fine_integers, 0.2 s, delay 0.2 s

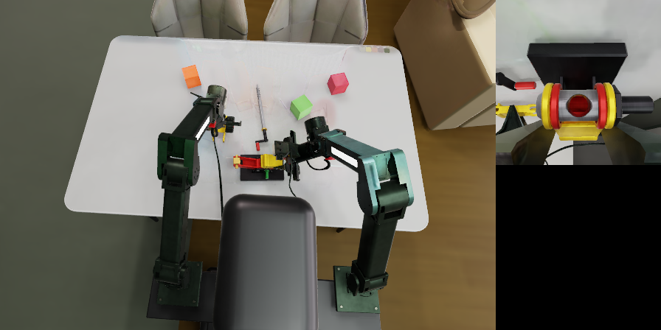R 377 -32 77, -3 72 -69, -100 -4 0, 45. L 532 180 17, 23 -2 -97, 8 100 0, 45. Camera 46 49 949, 34 2 -94, 3 -100 -1
37669,-3160,7715,-17835,17242,7623,4501,53171,18036,1655,1172,29115,-133,4465

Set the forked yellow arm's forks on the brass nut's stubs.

37685,-3142,7710,-17823,17225,7634,0,51474,16830,8283,3643,28022,-1531,0
